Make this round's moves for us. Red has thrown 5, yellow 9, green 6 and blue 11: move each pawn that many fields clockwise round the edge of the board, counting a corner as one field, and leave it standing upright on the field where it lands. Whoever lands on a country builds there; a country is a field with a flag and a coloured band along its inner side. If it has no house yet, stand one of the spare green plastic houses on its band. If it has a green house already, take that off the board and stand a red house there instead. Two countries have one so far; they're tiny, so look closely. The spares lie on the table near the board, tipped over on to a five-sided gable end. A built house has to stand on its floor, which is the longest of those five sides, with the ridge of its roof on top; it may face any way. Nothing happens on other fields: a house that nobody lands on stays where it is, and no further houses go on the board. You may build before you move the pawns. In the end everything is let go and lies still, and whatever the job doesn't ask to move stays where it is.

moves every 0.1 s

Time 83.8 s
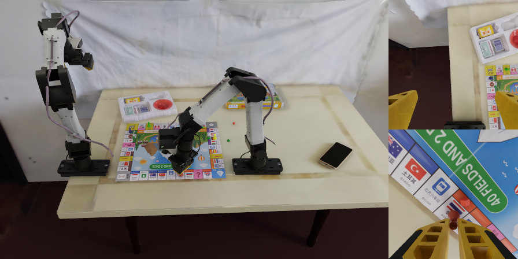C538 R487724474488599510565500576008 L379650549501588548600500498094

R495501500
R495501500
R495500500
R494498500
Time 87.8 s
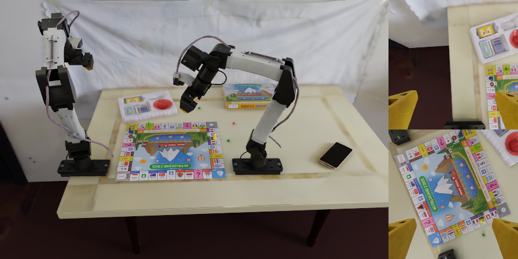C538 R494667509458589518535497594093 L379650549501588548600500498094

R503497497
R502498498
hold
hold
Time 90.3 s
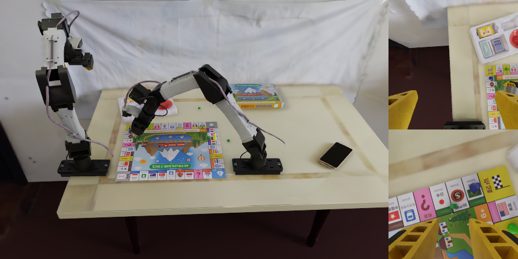C538 R435719532451586513524499597036 L379650549501588548600500498094

R497512501
R497512500
R497512500
R497512501
R497512500
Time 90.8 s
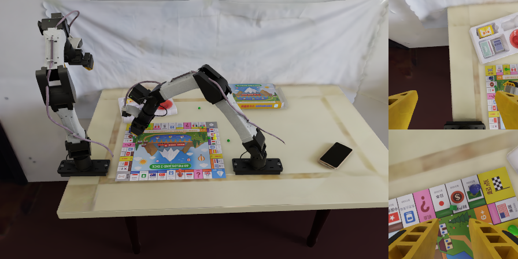C538 R434720533451586513524499597036 L379650549501588548600500498094

R499511500
R500507500
R499503500
hold
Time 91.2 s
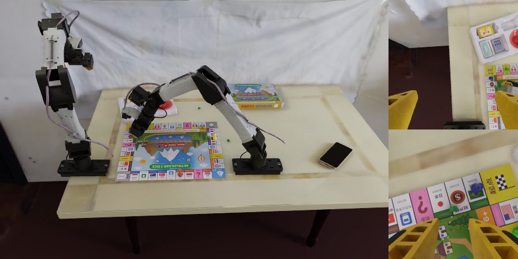C538 R434722533452587513524499597036 L379650549501588548600500498094

hold
hold
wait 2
R498504500
R496509501500501501500
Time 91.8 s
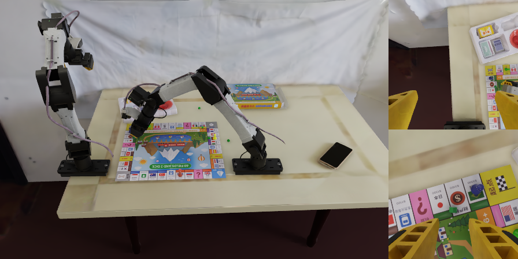C538 R433722533451586513524499597036 L379650549502588548600500498094

R491514501500503500500
R489516501499505499500
R491514501499505499500
R495510502500505499500
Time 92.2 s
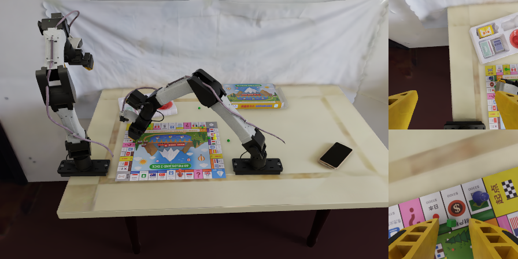C538 R431728534451586513526500597036 L379650549502588548600500498094

R497505501501504500500
R498502500
hold
R501501498
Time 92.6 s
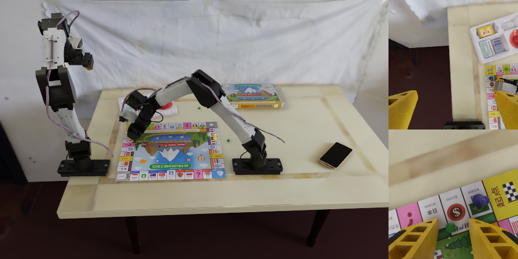C538 R430728534450586513527501596036 L379650549502588548600500498094

R502502498
R502502498
R502502498
R501502497
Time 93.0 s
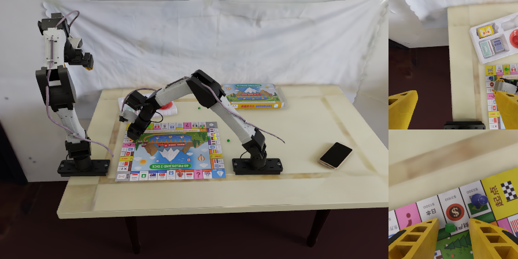C538 R430728535451586515529500596036 L379650549502588548600500498094

R501501497
R502501498
R502501500
R502501500
R502501500
R502502500
R502501500
R502501500
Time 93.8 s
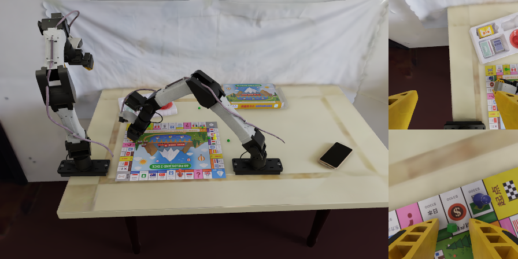C538 R430728534451586515529499596036 L379650549502588548600500498094

hold
hold
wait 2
R500499500500499500470
R500499500500500500470
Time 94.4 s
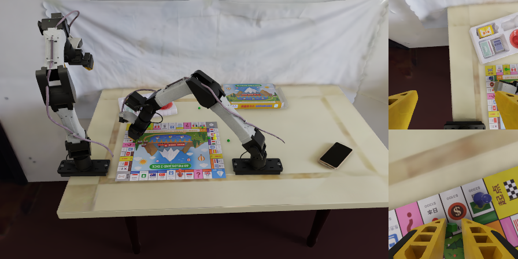C538 R430728534451586515529499596018 L379650549502588548600500498094

R500499500500500500488
hold
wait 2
R500495500
R500491500
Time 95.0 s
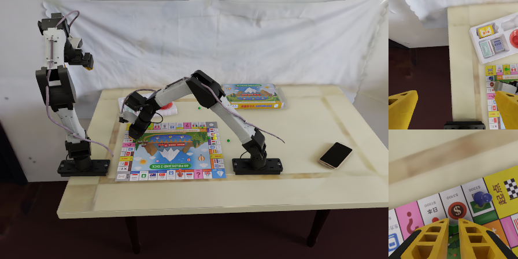C538 R430729534452586515529499596010 L379650549502588548600500498094

R499479500
R499466501
R496462507501499502490
R491459514502498505490
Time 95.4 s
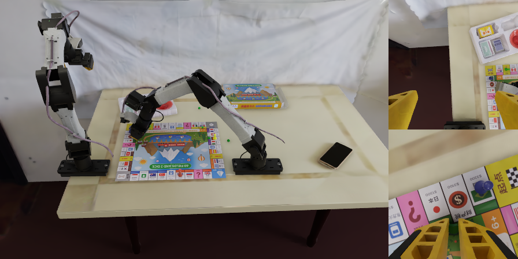C538 R433727533458590513528500596010 L379650549502588548600500498094

R488463525503496508491
R491472534503494507491
R495487533502494506491
R494501526501494505491
